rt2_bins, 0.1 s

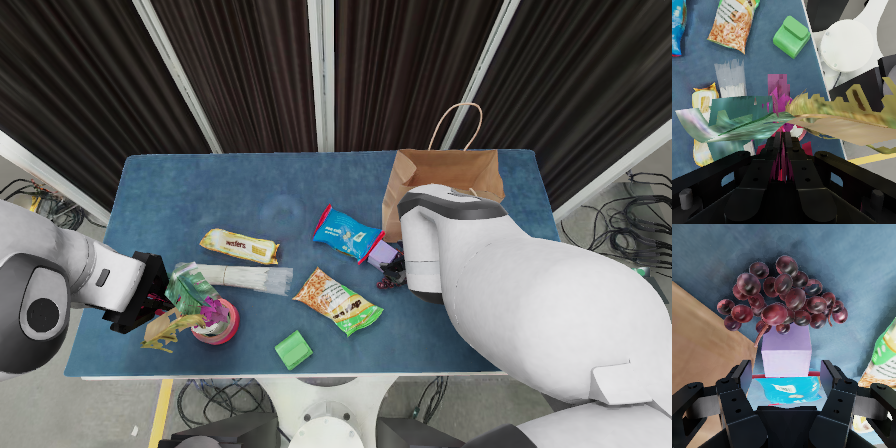R 457 -146 79, 31 43 -85, -81 59 0, 62. L 296 269 261, 0 -22 -98, -97 22 -5, 2. Camera 179 -33 869, 41 3 -91, 4 -100 -1

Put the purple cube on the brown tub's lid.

0 128 128 128 128 128 128 68 128 130 127 128 128 127 254
